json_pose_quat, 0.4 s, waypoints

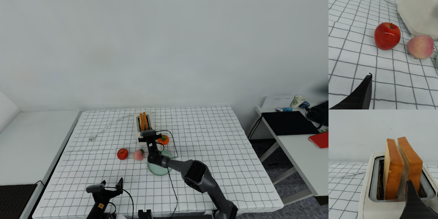R 458 87 190, 97 22 -13, 21 -98 -5, 29. L 166 275 126, 90 -11 -41, 0 -97 26, 100. Camera -98 -25 942, 70 0 -72, -3 -100 -3
{"right": {"position": [0.458, 0.087, 0.190], "rotation": [0.089, -0.749, -0.065, -0.654], "gripper": 0.029}, "left": {"position": [0.166, 0.275, 0.126], "rotation": [0.111, 0.838, 0.068, 0.530], "gripper": 0.100}}

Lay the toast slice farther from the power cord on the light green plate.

{"right": {"position": [0.485, 0.094, 0.184], "rotation": [0.087, -0.748, -0.064, -0.655], "gripper": 0.030}, "left": {"position": [0.166, 0.274, 0.126]}}
